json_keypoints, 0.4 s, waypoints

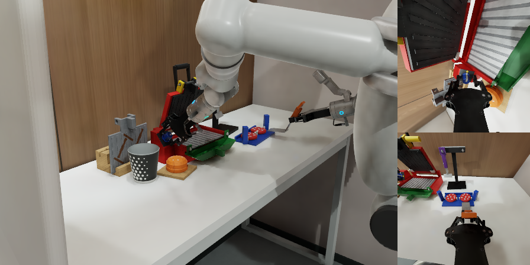R 436 -265 83, 92 12 -37, 13 -99 0, 16. L 628 151 87, 76 0 -65, -63 -24 -74, 41. Camera -152 909 467, 62 -71 -32, -75 -66 0
{"right": {"points": [325.2, -279.0, 127.4, 433.6, -247.4, 83.0, 438.1, -283.0, 83.2]}, "left": {"points": [536.5, 151.8, 164.2, 608.9, 143.9, 64.0, 647.4, 158.7, 109.5]}}

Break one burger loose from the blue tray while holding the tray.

{"right": {"points": [325.1, -279.1, 127.3, 434.5, -255.4, 82.9, 437.0, -275.3, 83.0]}, "left": {"points": [506.7, 140.0, 186.1, 579.2, 132.6, 85.8, 618.1, 147.6, 132.3]}}
